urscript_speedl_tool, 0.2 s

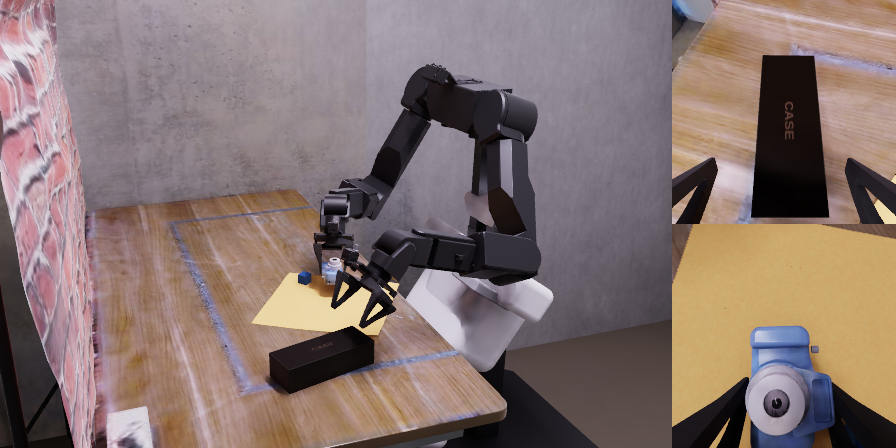R -9 734 1665, -4 80 -59, -100 -2 4, 55. L 28 672 1310, -59 70 -40, -56 0 83, 98. Camera 791, 0 34 94, 100 0 0

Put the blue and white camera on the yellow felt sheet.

speedl(in_tool([0.026, -0.038, 0.055, 0.15, 0.05, -0.22]), a=5) # right
rq_move(217) # right
speedl(in_tool([0.000, 0.000, 0.000, 0.00, 0.00, 0.00]), a=5) # left
rq_move(1) # left
